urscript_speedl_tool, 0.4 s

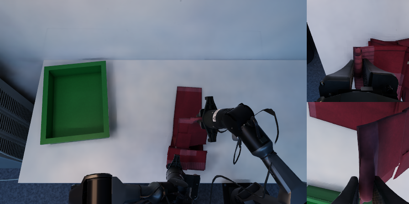R 165 814 251, -26 92 29, 6 31 -95, 11. L 81 998 103, 4 92 40, 14 -40 91, 12. Camera 1063, 0 93 36, 100 0 0

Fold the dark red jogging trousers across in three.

speedl(in_tool([-0.007, -0.015, -0.056, 0.19, -0.04, -0.07]), a=5) # right
rq_move(255) # right
speedl(in_tool([0.000, -0.001, 0.000, 0.00, 0.00, 0.00]), a=5) # left
rq_move(255) # left
